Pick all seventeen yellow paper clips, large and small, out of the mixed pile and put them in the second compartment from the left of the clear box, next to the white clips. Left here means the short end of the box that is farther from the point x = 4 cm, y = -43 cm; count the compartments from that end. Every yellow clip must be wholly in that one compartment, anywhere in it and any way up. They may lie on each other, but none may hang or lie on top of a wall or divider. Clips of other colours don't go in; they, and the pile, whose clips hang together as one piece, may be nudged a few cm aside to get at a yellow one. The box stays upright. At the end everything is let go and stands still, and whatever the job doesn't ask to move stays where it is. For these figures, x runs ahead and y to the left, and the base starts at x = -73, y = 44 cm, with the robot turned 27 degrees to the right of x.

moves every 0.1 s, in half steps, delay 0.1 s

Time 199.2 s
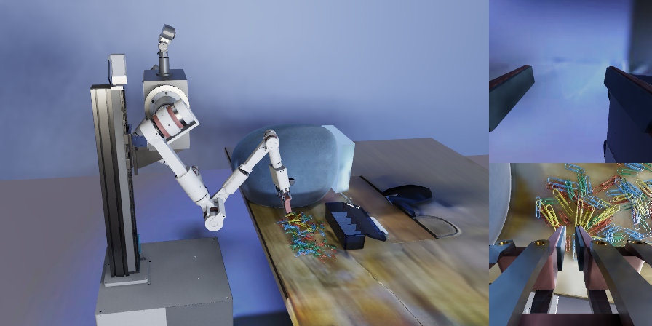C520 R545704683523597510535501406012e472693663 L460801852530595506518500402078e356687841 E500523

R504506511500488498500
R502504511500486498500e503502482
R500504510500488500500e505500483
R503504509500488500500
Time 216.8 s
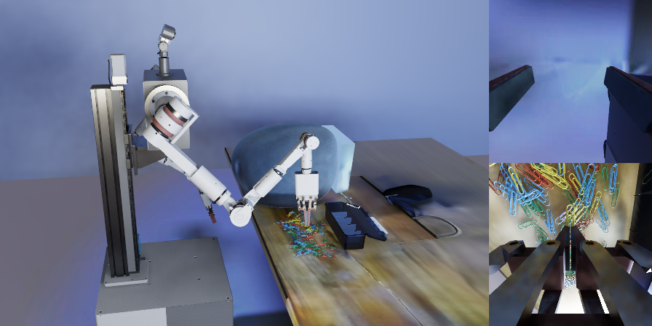C520 R562704655505599491599494488001e499680634 L460801852530595506518500402078e356687841 E500523

R530478516509534498500
R529478518509536498500
R527478517507536495500
R527478517507534495500
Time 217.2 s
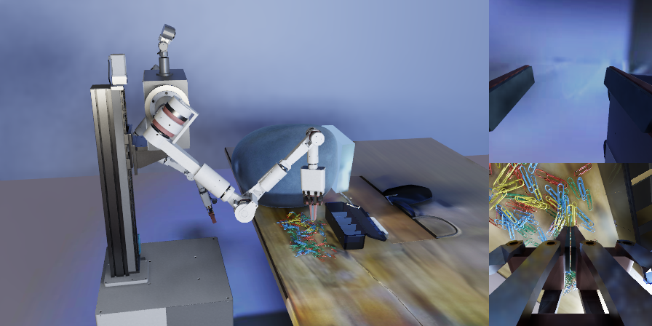C520 R568700658506600495592493461001e503677640 L460801852530595506518500402078e356687841 E500523

R527478517509534496500
R529478518509534496500
R529478518509534498500
R527478517509534498500
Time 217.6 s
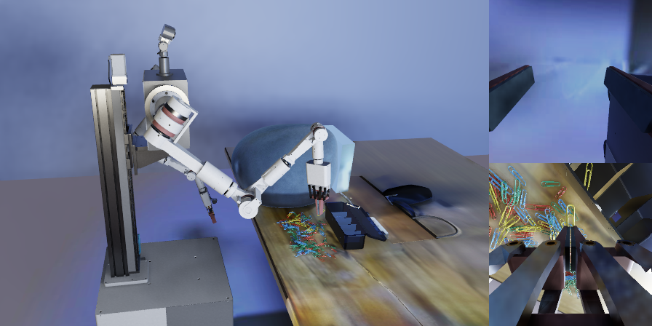C520 R573696661508600498579493440001e506675646 L460801852530595506518500402078e356687841 E500523

R527478517509534496500
R527478517507536495500
R527476517507534495500
R529476518509534496500
